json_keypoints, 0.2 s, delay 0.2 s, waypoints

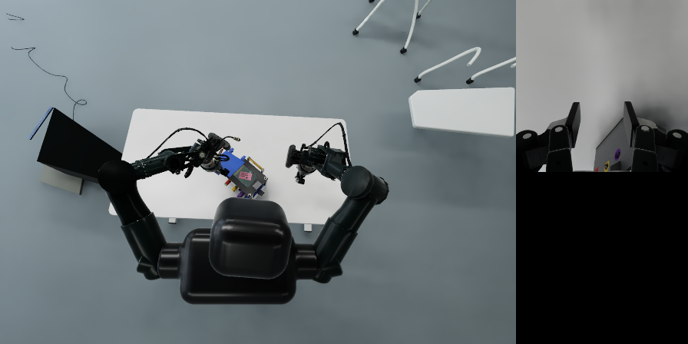R 379 -231 172, 10 10 -99, -98 19 -8, 45. L 355 116 260, 11 -8 -99, -55 -84 0, 24. Camera 10 -45 1283, 31 0 -95, 2 -100 1
{"right": {"points": [367.6, -243.5, 290.6, 411.0, -237.4, 174.3, 347.4, -224.8, 169.3]}, "left": {"points": [341.4, 125.6, 378.7, 342.7, 98.0, 259.9, 366.7, 134.8, 259.7]}}

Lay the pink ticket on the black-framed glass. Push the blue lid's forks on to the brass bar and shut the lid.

{"right": {"points": [367.9, -244.0, 289.8, 411.2, -238.4, 173.1, 345.5, -226.0, 168.6]}, "left": {"points": [329.8, 80.9, 398.1, 332.6, 67.1, 278.5, 344.4, 83.3, 278.6]}}
